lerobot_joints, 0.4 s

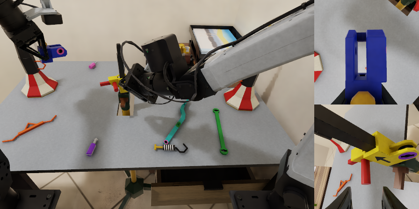R joints 55 93 49 17 6 57, 282 62 145, 59 67 -46, 19 -67 -72, 32. L joints 5 93 94 -80 15 53, 326 296 216, 21 -24 -95, -76 -65 0, 26. Camera -166 -14 465, 75 -2 -66, -1 -100 3
{"right_j1.pos": 54.8, "right_j2.pos": 93.4, "right_j3.pos": 48.8, "right_j4.pos": 17.1, "right_j5.pos": 5.7, "right_j6.pos": 57.1, "right_grip.pos": 33, "left_j1.pos": 5.3, "left_j2.pos": 93.0, "left_j3.pos": 93.7, "left_j4.pos": -79.8, "left_j5.pos": 15.3, "left_j6.pos": 53.0, "left_grip.pos": 26}

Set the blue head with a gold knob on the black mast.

{"right_j1.pos": 54.8, "right_j2.pos": 93.4, "right_j3.pos": 48.8, "right_j4.pos": 17.1, "right_j5.pos": 5.7, "right_j6.pos": 57.1, "right_grip.pos": 34, "left_j1.pos": -1.5, "left_j2.pos": 96.5, "left_j3.pos": 105.4, "left_j4.pos": -84.0, "left_j5.pos": 19.3, "left_j6.pos": 50.2, "left_grip.pos": 0}
